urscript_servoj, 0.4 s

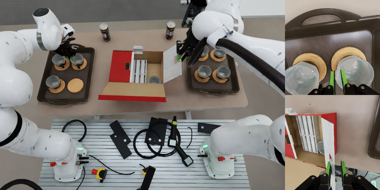R joints 16 -28 1 -136 23 112 13, 382 -211 221, -8 35 -93, -8 -93 -35, 25. L joints -10 2 9 -130 -2 134 4, 529 408 68, 0 0 -100, -4 -100 0, 15. Camera -151 -9 959, 42 0 -91, -4 -100 -1
servoj([0.2738, -0.4881, 0.0205, -2.3775, 0.4035, 1.9585, 0.2310]) # right
rq_move(183) # right
servoj([-0.1779, 0.0359, 0.1637, -2.2703, -0.0267, 2.3305, 0.0724]) # left
rq_move(210) # left

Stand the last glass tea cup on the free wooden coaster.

rq_move(185) # right
servoj([-0.2050, -0.0857, 0.1295, -2.2320, -0.0014, 2.1730, -0.0057]) # left
rq_move(186) # left
